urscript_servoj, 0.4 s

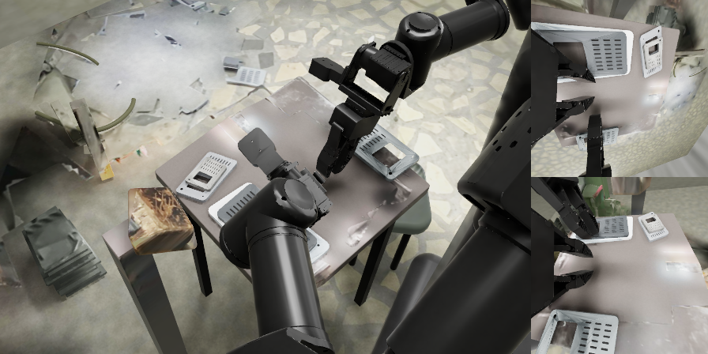R joints -22 -41 56 -119 -128 13 -66, 311 -20 54, 14 40 -91, -28 -86 -43, 30. L joints -31 56 -56 -118 103 46 34, 333 76 55, 21 -50 -84, -41 -83 39, 31. Camera 108 599 873, 30 -52 -80, -87 -49 0
servoj([-0.3875, -0.7108, 0.9713, -2.0842, -2.2309, 0.2195, -1.1585]) # right
rq_move(175) # right
servoj([-0.5367, 0.9704, -0.9721, -2.0659, 1.8058, 0.7956, 0.5989]) # left
rq_move(171) # left

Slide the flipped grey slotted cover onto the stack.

servoj([-0.2907, -0.9258, 0.9073, -2.1956, -2.2684, 0.2387, -1.0559]) # right
servoj([-0.5378, 0.8046, -1.0202, -2.0598, 1.8540, 0.7871, 0.7828]) # left
rq_move(175) # left
